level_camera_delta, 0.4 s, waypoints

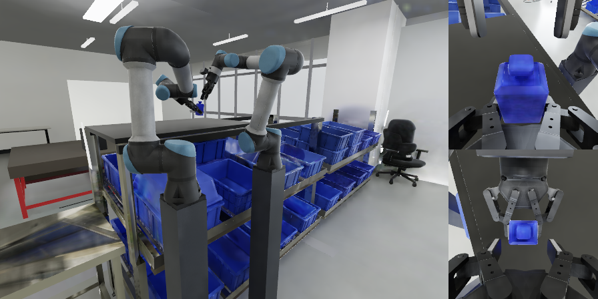R -128 -9 1392, -40 90 -16, -38 -1 92, 62. L -161 79 1377, 71 64 29, 38 0 -92, 45. Camera 702, 0 23 97, 100 0 0

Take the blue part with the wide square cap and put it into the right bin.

R482545491500500500501 L500500500500500500460
